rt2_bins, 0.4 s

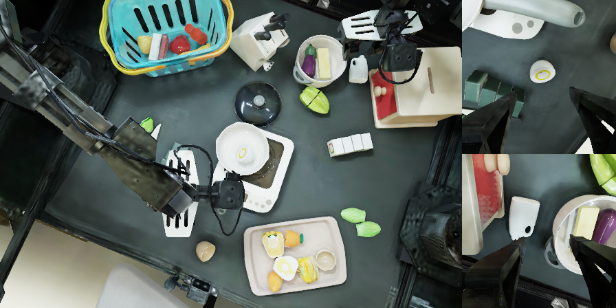R 294 -135 84, -15 -5 -99, -50 87 4, 48. L -136 105 81, 0 -1 -100, -93 -36 1, 60. Camera -108 14 706, 14 5 -99, 37 -93 1

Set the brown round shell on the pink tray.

0 135 128 125 129 128 134 56 128 128 128 128 128 128 1
